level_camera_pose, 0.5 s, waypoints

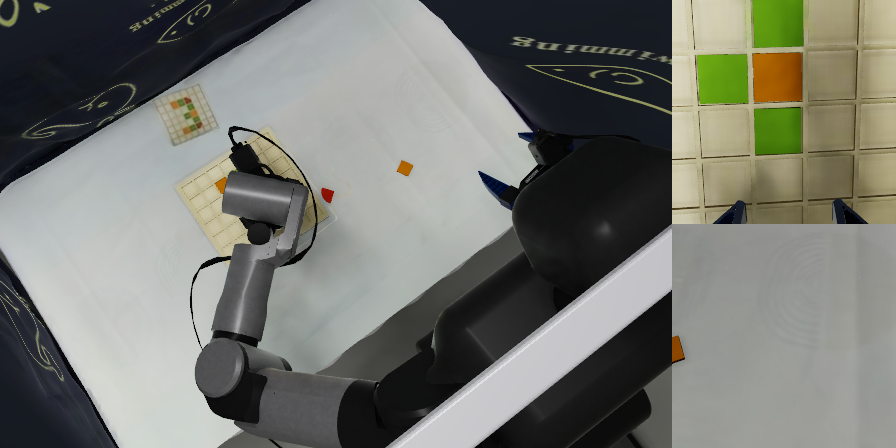R 307 1289 421, -58 58 57, 72 4 70, 102. L -107 1341 344, -3 97 23, 81 -11 57, 34. Camera 1415, 0 97 23, 100 0 0
R577822355442558557572504570102 L473835336497597523581489557034

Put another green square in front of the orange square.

done
